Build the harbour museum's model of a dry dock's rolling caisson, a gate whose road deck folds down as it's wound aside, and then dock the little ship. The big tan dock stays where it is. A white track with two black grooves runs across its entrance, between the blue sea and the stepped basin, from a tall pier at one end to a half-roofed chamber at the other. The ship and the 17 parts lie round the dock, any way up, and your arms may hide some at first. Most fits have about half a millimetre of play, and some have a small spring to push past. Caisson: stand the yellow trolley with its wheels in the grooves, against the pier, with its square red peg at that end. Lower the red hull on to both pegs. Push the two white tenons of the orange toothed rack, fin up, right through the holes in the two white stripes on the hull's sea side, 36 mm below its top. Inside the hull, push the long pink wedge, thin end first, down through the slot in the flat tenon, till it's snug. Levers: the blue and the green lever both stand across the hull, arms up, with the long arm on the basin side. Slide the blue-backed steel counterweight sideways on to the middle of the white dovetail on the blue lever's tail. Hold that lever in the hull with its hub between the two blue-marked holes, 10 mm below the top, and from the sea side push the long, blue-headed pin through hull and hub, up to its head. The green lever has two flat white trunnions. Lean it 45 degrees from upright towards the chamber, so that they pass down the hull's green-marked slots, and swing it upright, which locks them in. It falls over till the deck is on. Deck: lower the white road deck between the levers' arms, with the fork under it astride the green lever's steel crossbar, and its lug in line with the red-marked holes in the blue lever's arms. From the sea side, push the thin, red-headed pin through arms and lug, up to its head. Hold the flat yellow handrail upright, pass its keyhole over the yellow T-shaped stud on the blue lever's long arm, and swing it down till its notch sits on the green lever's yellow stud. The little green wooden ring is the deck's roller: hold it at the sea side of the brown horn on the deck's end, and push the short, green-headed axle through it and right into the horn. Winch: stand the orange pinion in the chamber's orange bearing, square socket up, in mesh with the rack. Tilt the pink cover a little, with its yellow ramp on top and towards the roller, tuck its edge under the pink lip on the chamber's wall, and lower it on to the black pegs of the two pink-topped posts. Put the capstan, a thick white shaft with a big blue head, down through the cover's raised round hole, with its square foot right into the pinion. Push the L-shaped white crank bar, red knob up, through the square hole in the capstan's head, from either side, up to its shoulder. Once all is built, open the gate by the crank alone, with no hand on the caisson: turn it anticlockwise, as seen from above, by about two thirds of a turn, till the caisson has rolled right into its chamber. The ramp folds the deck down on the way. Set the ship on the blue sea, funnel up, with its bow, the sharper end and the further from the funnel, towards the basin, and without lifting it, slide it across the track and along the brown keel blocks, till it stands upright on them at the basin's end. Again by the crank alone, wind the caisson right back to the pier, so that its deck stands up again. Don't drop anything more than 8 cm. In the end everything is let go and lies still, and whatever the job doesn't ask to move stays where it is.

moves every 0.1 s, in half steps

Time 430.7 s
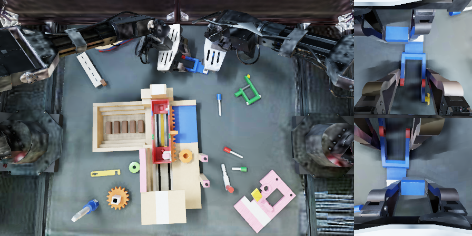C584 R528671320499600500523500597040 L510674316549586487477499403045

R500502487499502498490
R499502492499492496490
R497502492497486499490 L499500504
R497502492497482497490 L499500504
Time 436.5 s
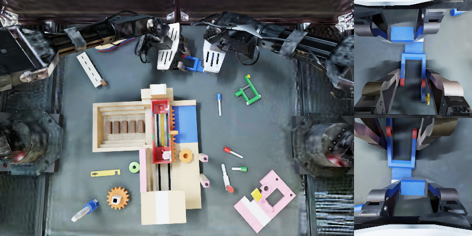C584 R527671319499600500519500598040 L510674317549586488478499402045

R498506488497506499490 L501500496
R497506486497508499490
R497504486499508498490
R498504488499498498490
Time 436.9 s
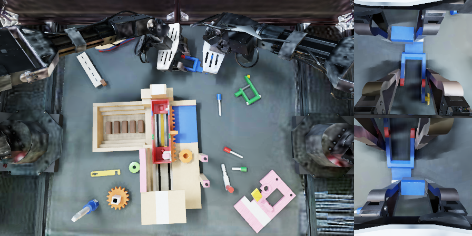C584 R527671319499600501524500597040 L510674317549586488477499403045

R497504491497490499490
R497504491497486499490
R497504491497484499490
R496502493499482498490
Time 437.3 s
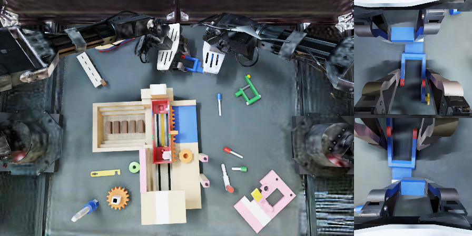C584 R527671318499600500520500598040 L510674317549586488477499403045

R493502492497478499490
R495502491499486498490
R495502491499492498490
R494502489499498498490
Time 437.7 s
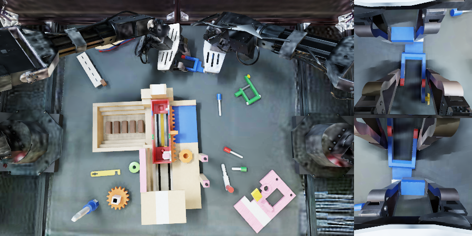C584 R527671319499600500517500599040 L510674317549586488479498402045

R494502489499502498490
R494504489
R495504491
R495504491
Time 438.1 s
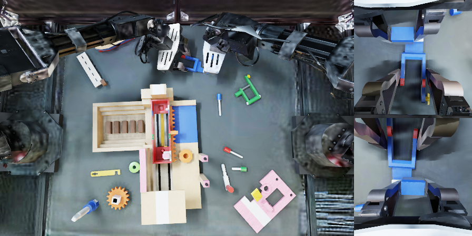C584 R527671318499600500519500598040 L510674316549586488477499403045

R495502491
R495502491
R495504491
R496502493
R496504493
R496504495
R496504493
R496504495
R496504495
R496504495
R496504493
R496504495
R496504495
R497504491500504500490
R498504488500512500490
R499502484498518501490
R500504481498520501490
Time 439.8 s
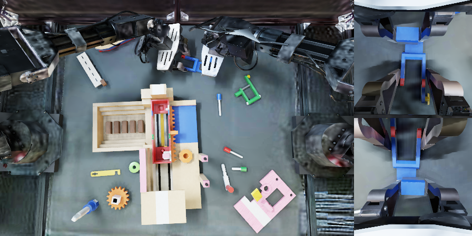C584 R527671316500600500524500597040 L510674317549586488477499403045

R503502495500508500490
R507500508501496502490
R507502508500490500490
R503502509500486500490
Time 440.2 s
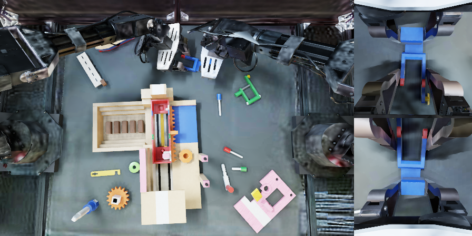C584 R526671315500600500521500598040 L510674317549586488478499403045

R505502509500486500490 L501502496
R501500510501482502490
R501502508500478500490
R498502507500474500490 L501500497503506501490
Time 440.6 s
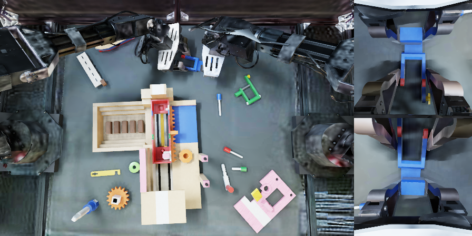C584 R527671316500600499514501599041 L510674317550586488480498402045

R497502503500486500490 L499502498503506501490
R499504503502500499490 L499500498504506501490
R499502503503508501490 L499500498504506501490
R499504503501514502490 L499500498503506501490
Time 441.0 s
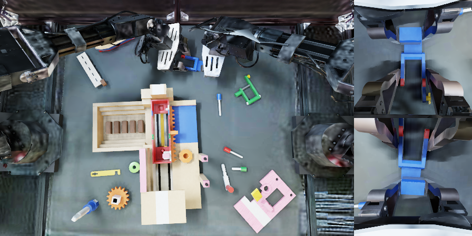C584 R527671316500600500514500599041 L510674317549586488479499402045

R501504502501512502490
R501502504501508502490
R502502506
R503502508
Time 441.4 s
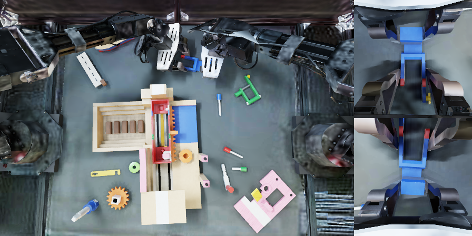C584 R526671315500600500516500599041 L509674317549586488477499403045

R505502509
R505502509
R505502509
R506502511 L503500495
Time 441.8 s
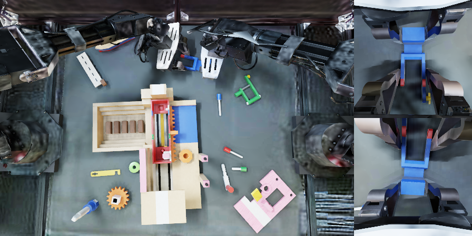C584 R526671314500600499516501599041 L509674317549587488477499403045

R506502511500506500490 L503500497
R506500513 L503500497
R508502510 L504502494
R506502511 L503500497
R506502511 L503502495
R506502511 L503502495
R506502511 L504502494
R506502511 L503502495
R505502509 L503502495
R505502509 L503500497
R504500507 L503500497
R504502507 L503502495
R504502507 L503500497
R504500507 L504500494
R504502507 L503500495
R503500508 L503500495
R504502507 L503500495
